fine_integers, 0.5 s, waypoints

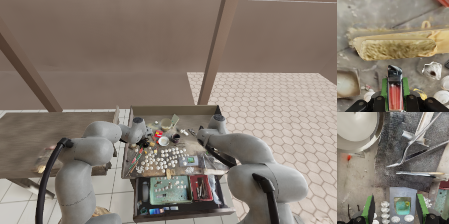R 554 -265 137, 0 0 -100, -98 -21 0, 62. L 594 231 19, 1 0 -100, -25 -97 0, 21. Camera -46 10 1099, 70 2 -71, 7 -100 3
55379,-26544,13714,24465,-19683,-4,6172,59362,23141,1853,-31134,4017,-90,2110

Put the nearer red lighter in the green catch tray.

55365,-26553,13711,24460,-19682,-11,6236,58228,22224,4687,-31086,4718,-8,3
